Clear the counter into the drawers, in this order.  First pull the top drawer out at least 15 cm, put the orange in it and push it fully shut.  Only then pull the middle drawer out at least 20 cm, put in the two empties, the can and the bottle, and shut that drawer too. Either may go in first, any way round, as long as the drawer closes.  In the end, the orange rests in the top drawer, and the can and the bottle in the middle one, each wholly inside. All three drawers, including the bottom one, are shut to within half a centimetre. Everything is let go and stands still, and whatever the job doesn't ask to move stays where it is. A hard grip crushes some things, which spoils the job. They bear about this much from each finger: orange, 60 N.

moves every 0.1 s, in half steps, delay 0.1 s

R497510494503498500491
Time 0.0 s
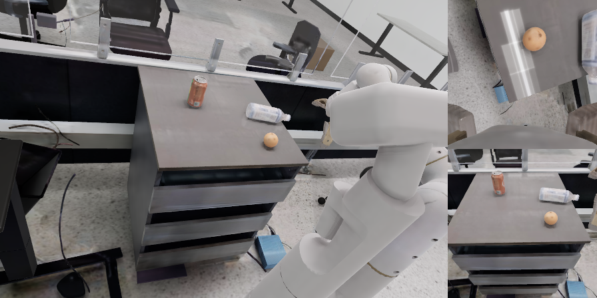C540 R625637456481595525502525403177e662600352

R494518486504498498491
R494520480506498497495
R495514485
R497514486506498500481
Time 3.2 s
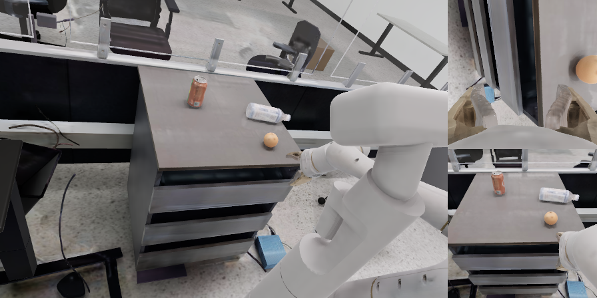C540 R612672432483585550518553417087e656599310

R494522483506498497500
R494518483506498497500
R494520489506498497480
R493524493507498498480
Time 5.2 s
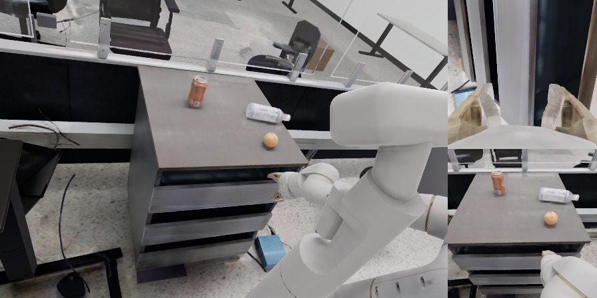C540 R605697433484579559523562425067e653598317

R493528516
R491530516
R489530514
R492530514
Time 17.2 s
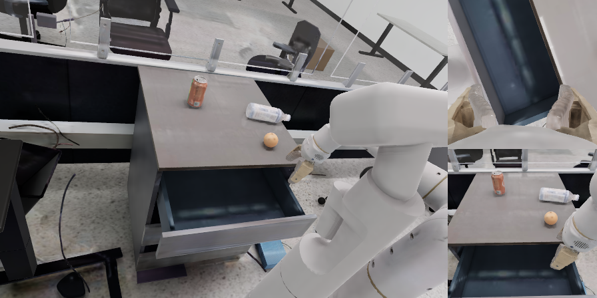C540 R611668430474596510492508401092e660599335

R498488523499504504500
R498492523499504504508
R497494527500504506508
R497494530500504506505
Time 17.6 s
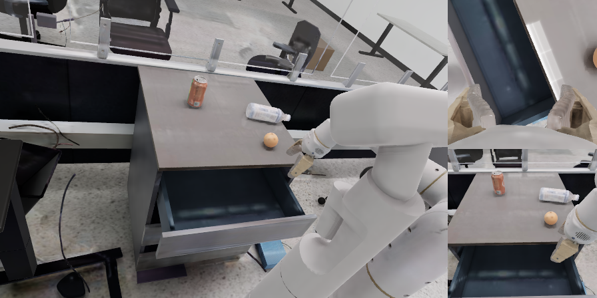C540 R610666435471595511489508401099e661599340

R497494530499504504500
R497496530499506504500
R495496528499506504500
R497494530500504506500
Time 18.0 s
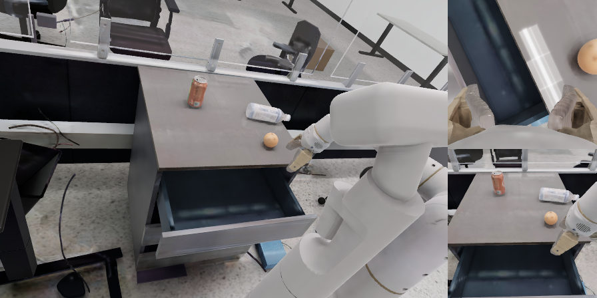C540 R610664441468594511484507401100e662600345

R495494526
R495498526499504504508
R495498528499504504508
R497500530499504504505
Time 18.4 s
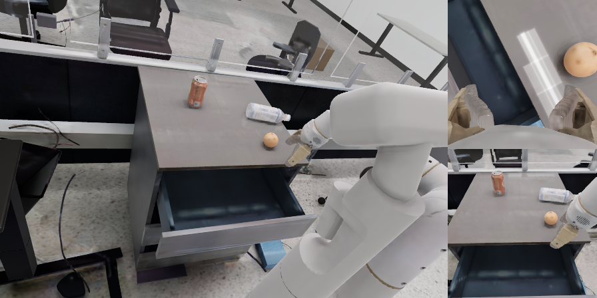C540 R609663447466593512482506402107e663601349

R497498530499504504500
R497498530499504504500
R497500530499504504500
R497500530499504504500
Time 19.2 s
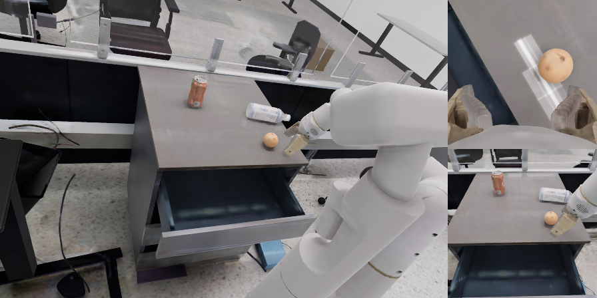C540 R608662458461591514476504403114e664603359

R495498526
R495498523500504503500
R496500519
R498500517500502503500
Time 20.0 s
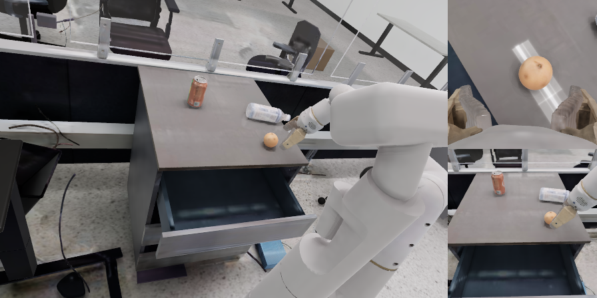C540 R607661465458590515472503404114e664604365

R499500507
R497498509
R499498510500502503500
R499500510
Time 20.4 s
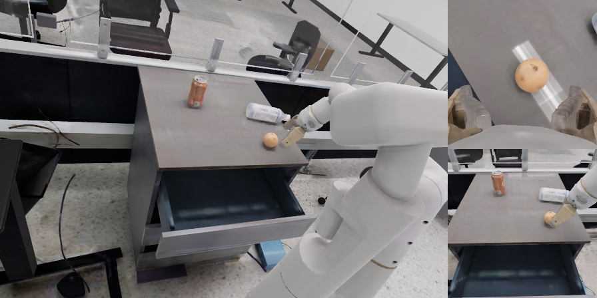C540 R607661467458589515471502404114e664605367

R499500510
R499500510
R498500511500502503500
R498500511
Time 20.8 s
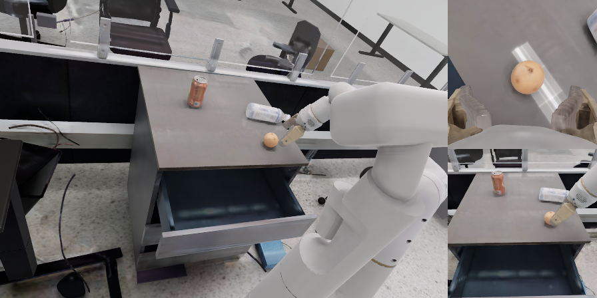C540 R607661469457589515470502405114e663605368

R498498511
R498498511500502503500
R499500507
hold
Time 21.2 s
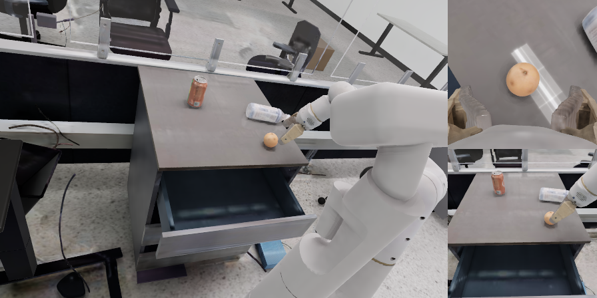C540 R607661471456588516469501405114e663606370

hold
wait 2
R494510500
R490522502
R490522502
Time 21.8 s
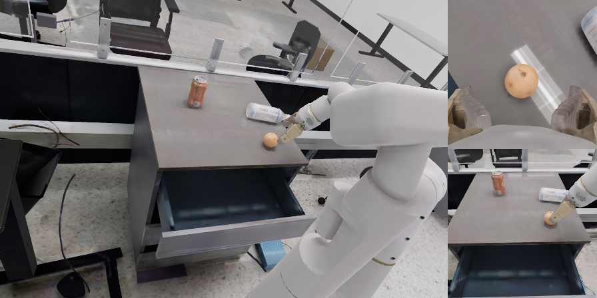C540 R605662471455588516468501405114e663606370

R492522503
R489524503
R486528503
R489522500
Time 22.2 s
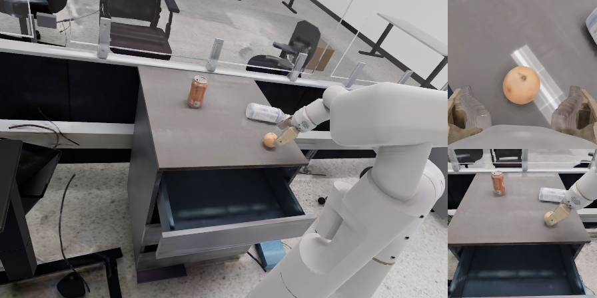C540 R604667472455588516468501405114e663606371

R489522500
R487524502
R486528503
R487520502
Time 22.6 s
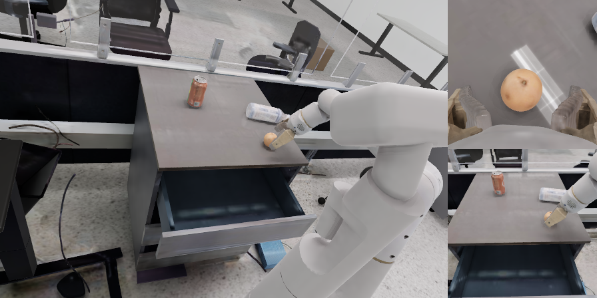C540 R601671473455588516468501405114e663607373

R487522502
R486524503
R489522500
R493512499500500497460
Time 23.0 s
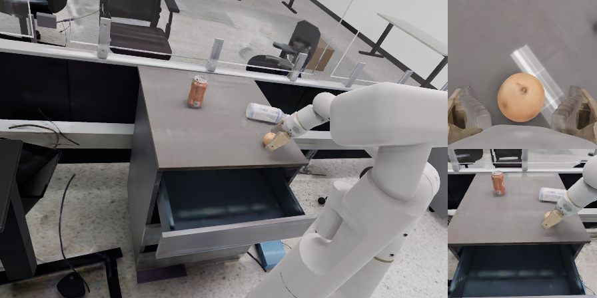C540 R599675473455588516468501405114e663607374

R497504500500500497460
R497500500500498500460
R500498500500498500460
R500500497500500500460
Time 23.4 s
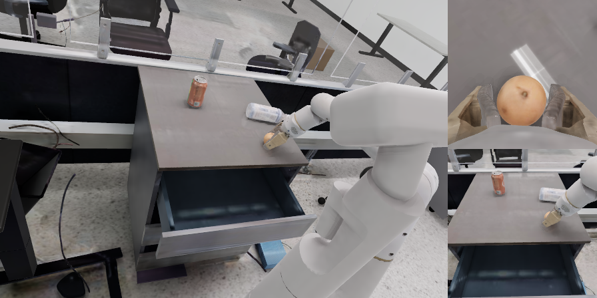C540 R599675473456588516468501405054e663608375

R501500499500500500460
R501500499500500500460
R501500499500500500460
R501500499500500500460
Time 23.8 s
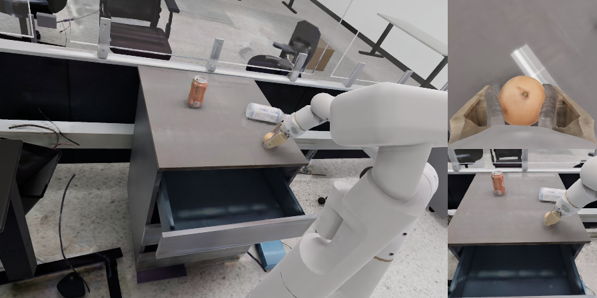C540 R599676473456588516468501405050e663607374

R501490493
R504478487
R502478489
R503474491
R504472487
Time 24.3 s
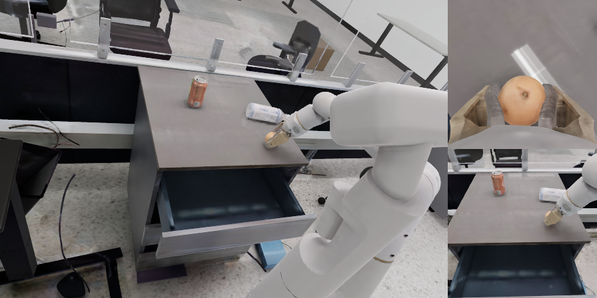C540 R599673472456588515468501405050e663607373

R505466486
R504468487
R504468487
R505468486
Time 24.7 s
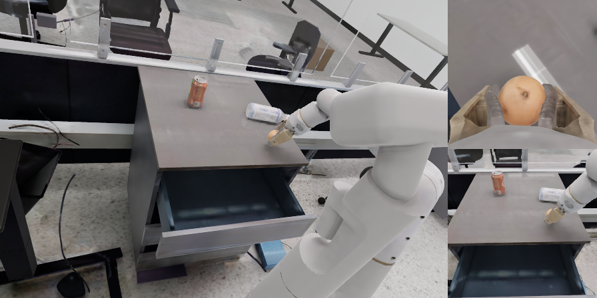C540 R600668469456588515468501405050e663606370

R504474490
R503486497
R501494499
R501496499
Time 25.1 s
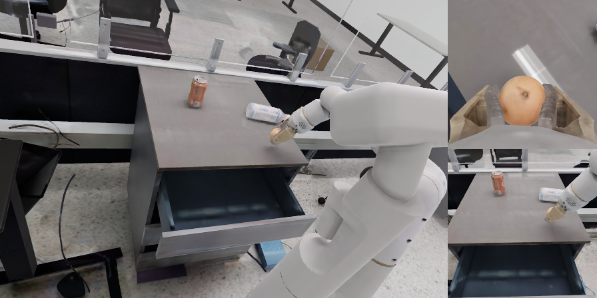C540 R601665468456588516468501405050e663605368

R500496497
R500496497
R501496499
R501496499
R500496497
R500496497
R501496499
R501496499
R501496499
R501496499
R500496486500496497490
R499496475500494497490
R499496469500494497490
R501496473500494497490
R499496472501494496490
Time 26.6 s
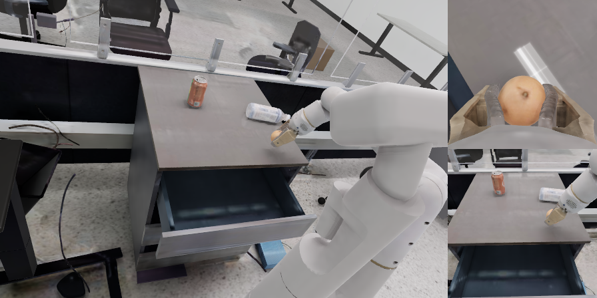C540 R601664463457589514472501404050e663604365

R498498470501494496490
R498496468501492496490
R500496467500492497490
R499496469500494497490
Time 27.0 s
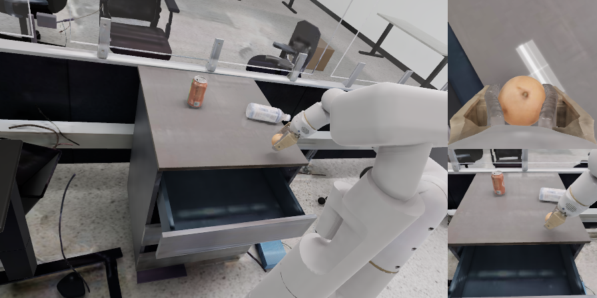C540 R601664457459590512477502403050e663603362

R499498469498494496490
R498496468498492496490
R498496476500494497490
R499498477501496499490
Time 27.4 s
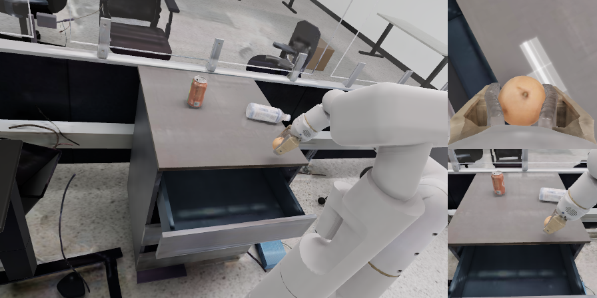C540 R601664452460591510481502402050e663602358

R499498472500494497490
R499496469501494496490
R498496468501492496490
R499498466501492496490
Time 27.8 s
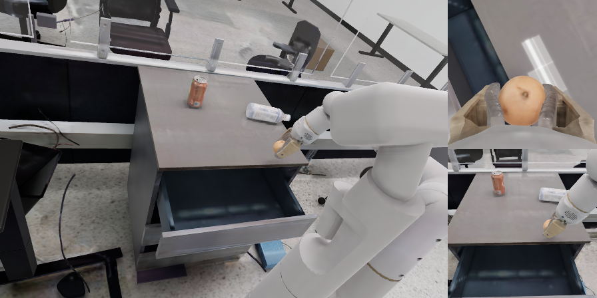C540 R600664446462592508485503401050e662601354

R500498467500494497490
R499496469500494497490
R499496469498494496490
R498498479
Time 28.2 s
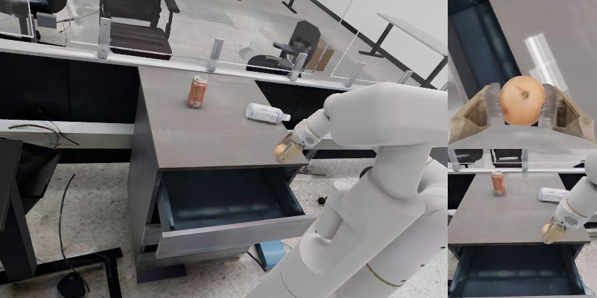C540 R600663440464593506489502401050e662600350

R499502480500494497490
R499506475501492496490
R499506469501492496490
R499504469501492496490
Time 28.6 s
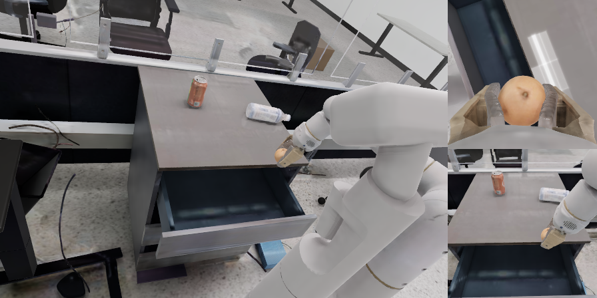C540 R600665435466594504494502400050e661600347

R499504469500492494490
R498504468500492494490
R498504468500492497490
R499504469500492497490
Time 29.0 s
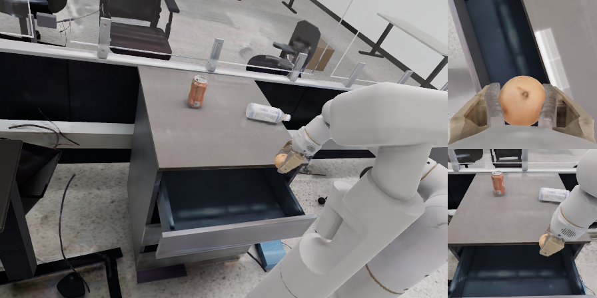C540 R600666429468595502500502400050e661599343

R501514476500494497490
R499522480500496497490
R498524484500496497490
R497522483
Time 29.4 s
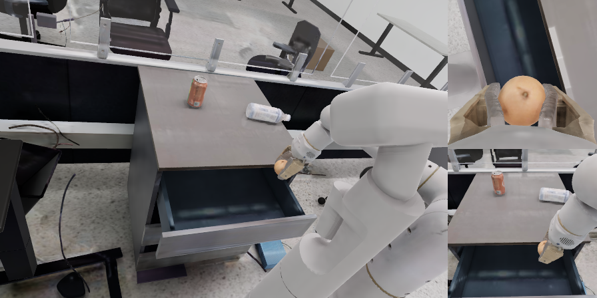C540 R600669425470596501503502400050e660599339

R497524483501496499490
R499524483
R499524483500496497490
R498522484
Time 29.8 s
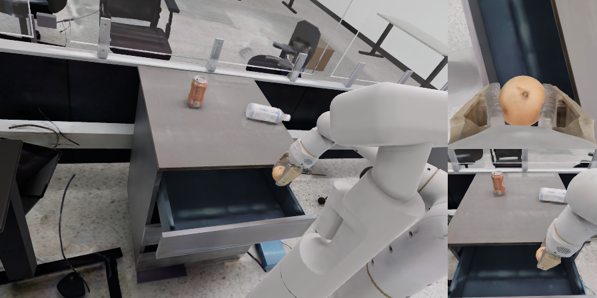C540 R600674422471596500505502400050e660599338

R497524492
R498526496
R500530497
R500532497
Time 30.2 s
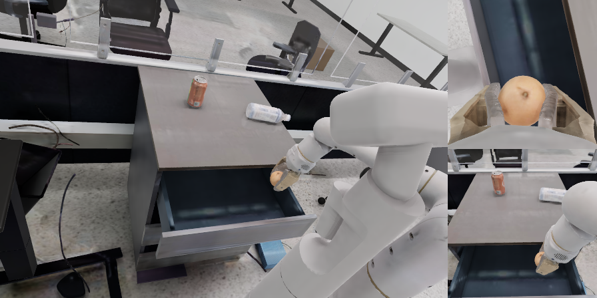C540 R600679421472596500506502400050e659599337

R499532499499498499490
R499532499
R499532499
R499532499501496499490
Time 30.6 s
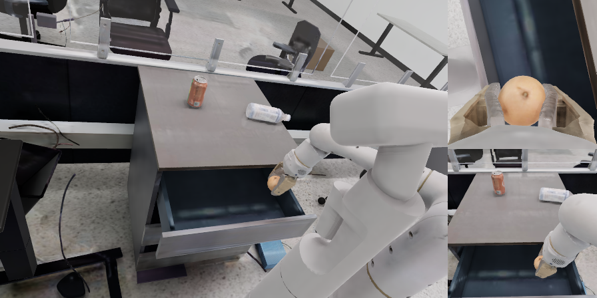C540 R600685420472596500506502400050e660599338

R500522500
R500522500
R499528501
R500532500
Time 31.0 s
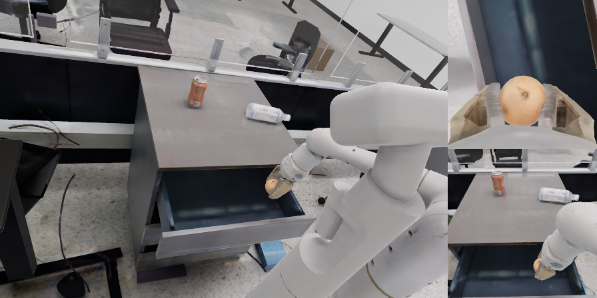C540 R599690420472596500508502400050e660599340

R499532499
R500532500
R500532500
R500532500499498499490
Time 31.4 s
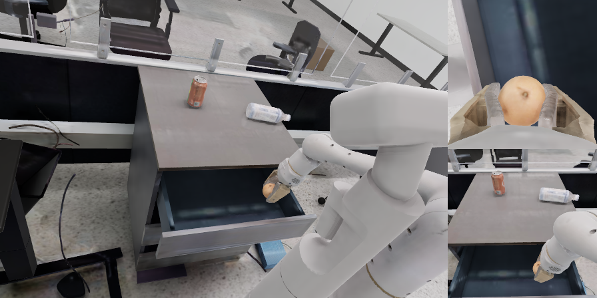C540 R599696420472596500508502400050e660599342

R499532499
R497522500
R497522500
R497528500
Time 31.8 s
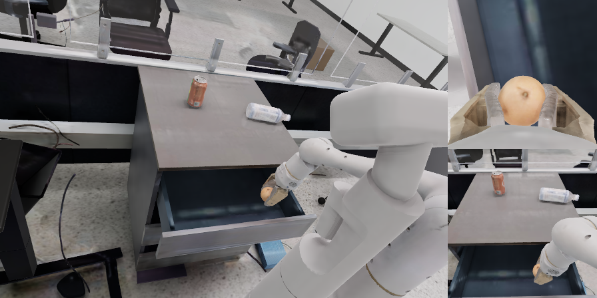C540 R600700420473596500508502400050e660600344

R497534497
R496534499499496499490
R497532500
R496532499
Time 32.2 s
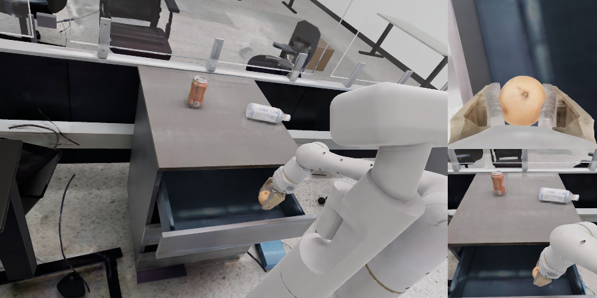C540 R599707420473596499509501400050e661600348

R496532499
R496532499
R499522499
R499522499501498499490
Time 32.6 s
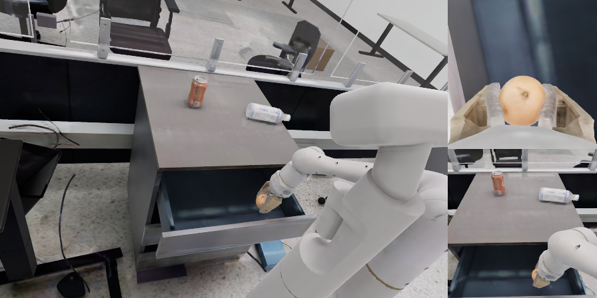C540 R599712420473596499509501400050e661601351

R497528500
R496532499
R496532499499496499490
R496532499
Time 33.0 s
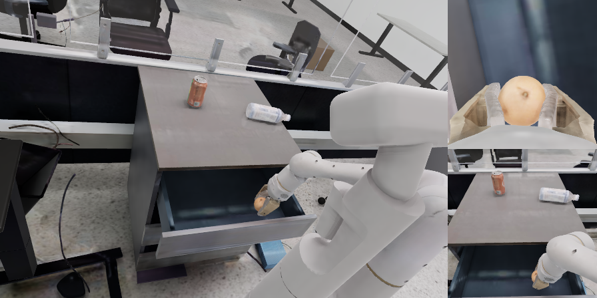C540 R599717420474597499510502401050e661602354

R496534499
R497532497
R497520497
R496518499
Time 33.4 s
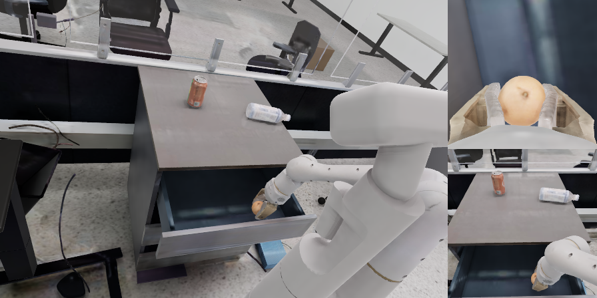C540 R599722420474597499510501401050e661603358

R497520500
R497524497
R496522499
R496520499499496499490
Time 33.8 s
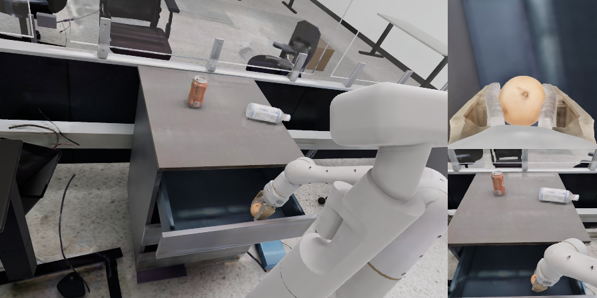C540 R599726420474597499510502401050e661603360

R499512499
R499512499
R500514500
R499514499
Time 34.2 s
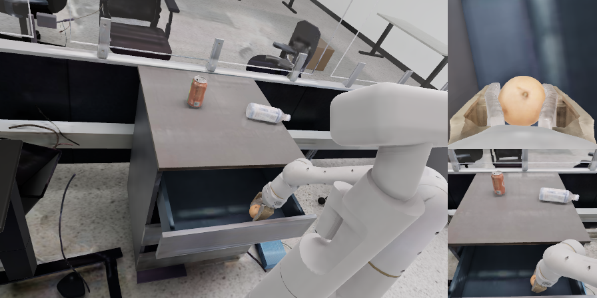C540 R599728420475597498512501401050e661604363

R499514499
R500514500
R500512500
R500510500
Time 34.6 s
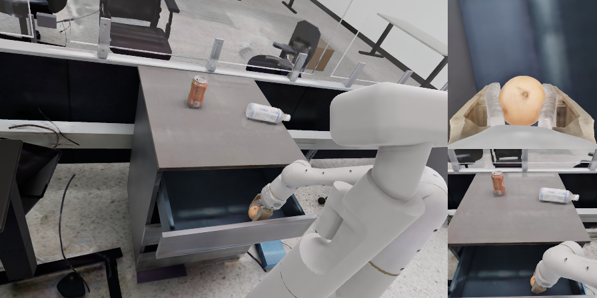C540 R599730420475597498512501401050e661604364

R497510500
R497512500
R499512499
R500512500
